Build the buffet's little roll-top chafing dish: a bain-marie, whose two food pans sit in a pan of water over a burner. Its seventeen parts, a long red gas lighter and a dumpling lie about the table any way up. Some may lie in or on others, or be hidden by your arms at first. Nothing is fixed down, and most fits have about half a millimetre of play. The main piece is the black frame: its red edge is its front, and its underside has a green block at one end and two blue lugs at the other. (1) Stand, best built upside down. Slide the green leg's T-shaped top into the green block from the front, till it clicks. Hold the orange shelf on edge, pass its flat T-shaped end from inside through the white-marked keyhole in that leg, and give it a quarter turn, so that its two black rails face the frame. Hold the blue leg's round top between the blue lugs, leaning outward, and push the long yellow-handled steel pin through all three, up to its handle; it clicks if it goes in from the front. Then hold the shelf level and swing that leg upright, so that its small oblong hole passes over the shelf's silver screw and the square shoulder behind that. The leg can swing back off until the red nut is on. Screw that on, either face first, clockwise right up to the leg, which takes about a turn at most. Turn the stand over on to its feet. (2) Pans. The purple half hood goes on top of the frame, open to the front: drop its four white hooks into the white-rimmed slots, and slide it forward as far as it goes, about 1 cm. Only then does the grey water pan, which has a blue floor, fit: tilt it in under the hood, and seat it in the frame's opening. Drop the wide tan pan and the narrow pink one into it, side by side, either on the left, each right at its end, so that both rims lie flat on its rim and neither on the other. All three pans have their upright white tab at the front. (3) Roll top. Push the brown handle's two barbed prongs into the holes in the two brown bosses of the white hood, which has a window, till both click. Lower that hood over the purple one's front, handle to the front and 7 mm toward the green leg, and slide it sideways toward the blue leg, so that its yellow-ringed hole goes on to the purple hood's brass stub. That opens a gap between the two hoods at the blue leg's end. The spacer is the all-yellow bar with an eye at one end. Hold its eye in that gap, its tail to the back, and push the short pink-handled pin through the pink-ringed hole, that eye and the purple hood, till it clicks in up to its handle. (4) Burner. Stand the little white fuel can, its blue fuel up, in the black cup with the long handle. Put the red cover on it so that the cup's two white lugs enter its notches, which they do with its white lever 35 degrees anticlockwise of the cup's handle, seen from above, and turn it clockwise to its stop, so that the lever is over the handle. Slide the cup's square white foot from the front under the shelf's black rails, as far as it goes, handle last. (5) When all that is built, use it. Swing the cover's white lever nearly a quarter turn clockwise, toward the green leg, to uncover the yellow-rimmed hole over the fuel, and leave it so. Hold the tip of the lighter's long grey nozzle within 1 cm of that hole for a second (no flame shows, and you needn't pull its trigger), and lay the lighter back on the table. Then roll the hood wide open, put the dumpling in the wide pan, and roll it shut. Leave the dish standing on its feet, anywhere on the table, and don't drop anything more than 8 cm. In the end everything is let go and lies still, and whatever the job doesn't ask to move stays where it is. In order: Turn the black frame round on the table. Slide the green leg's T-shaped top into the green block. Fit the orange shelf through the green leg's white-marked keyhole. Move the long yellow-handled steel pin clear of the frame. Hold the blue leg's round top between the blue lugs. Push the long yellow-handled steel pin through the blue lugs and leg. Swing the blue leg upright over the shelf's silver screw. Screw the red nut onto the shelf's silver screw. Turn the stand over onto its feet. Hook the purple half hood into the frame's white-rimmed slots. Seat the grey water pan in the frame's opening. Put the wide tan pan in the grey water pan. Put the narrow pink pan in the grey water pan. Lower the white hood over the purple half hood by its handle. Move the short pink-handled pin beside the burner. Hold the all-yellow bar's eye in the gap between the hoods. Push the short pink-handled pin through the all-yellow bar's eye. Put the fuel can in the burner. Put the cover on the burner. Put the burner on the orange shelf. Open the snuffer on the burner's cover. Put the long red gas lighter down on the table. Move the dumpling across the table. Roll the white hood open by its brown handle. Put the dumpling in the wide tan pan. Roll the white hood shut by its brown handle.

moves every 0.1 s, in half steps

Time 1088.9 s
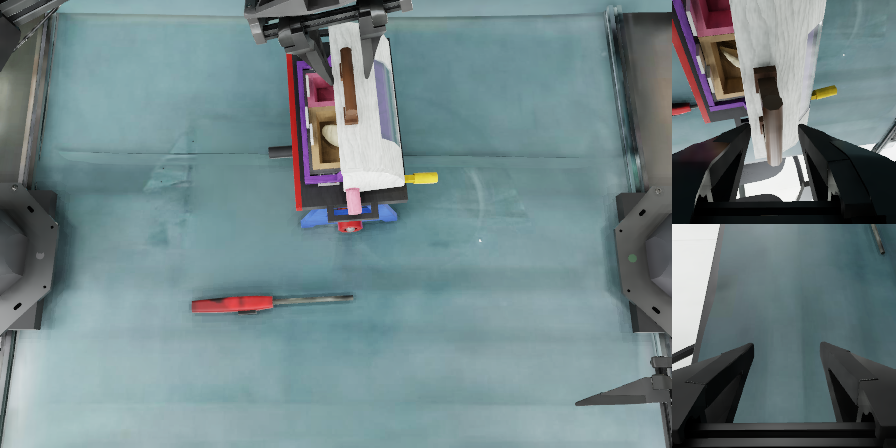C576 R561664234410544500501501600044 L502639325523591466597478506032

L503504485
L501500488
L500498490
L499498492
L500498490
L500498490
L500496490
L500496490
L500496490
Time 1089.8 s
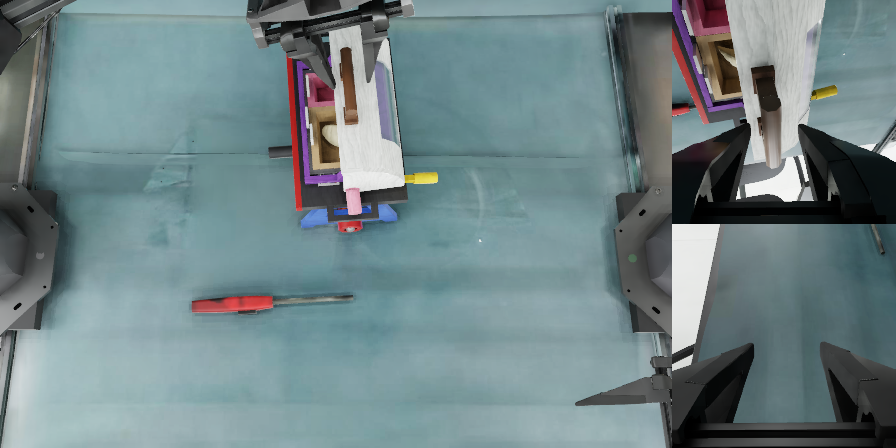C576 R561664234410544500501501600044 L503640324523591466597478506032

L499496492
L499496494
L498496499
L498496499
L498496499
L498496499
L500492500
L500494500
L500492500
L500494500
L500494500
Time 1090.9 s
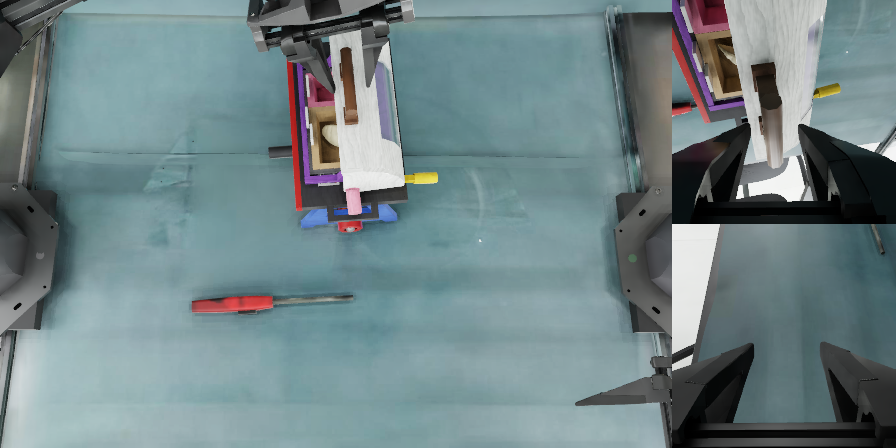C576 R561664234410544500501501600044 L502640324522591465597478505032

L483500500502502487483
L467504499503502475483
L456496501504498466490
L449494506504494463500
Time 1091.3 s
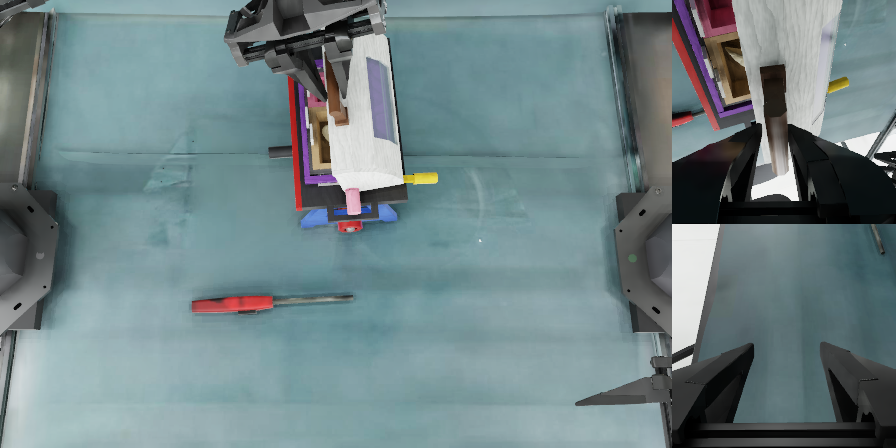C576 R561664234410544500501501600044 L497643322533588466594466501016

L449502506502494465500
L453508504502496465500
L459514503501496467500
L460520501501496467500
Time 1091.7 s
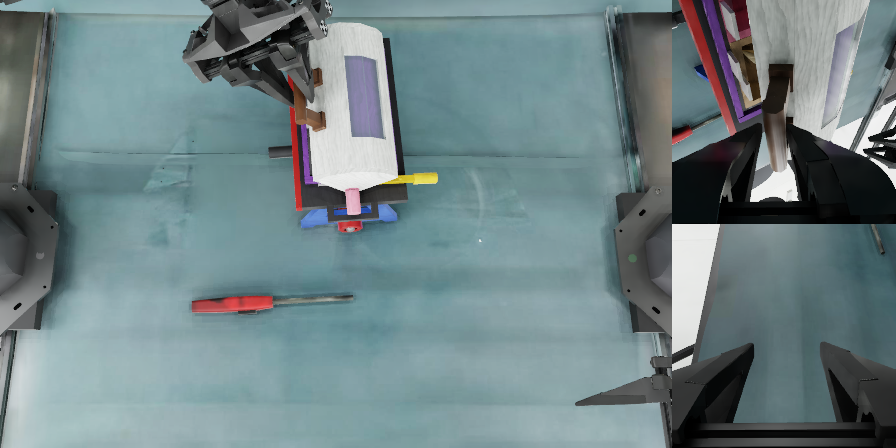C576 R561664234410544500501501600044 L489646322550580467585447500016

L464526502501496467500
L468528504500494466500
L472534505500494466500
L475536504500494466500
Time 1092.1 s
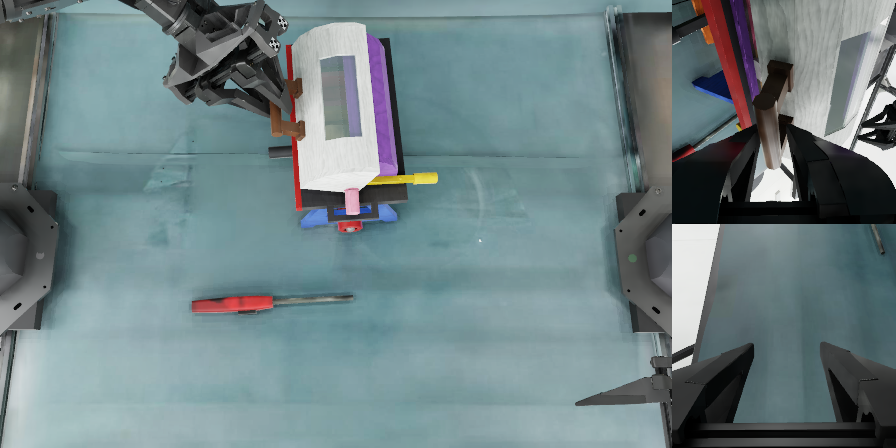C576 R561664234410544500501501600044 L483652321565569468572431499016

L485522504498494479500
L489520505498494482500
L492522504499496480500
L494524505499496480500
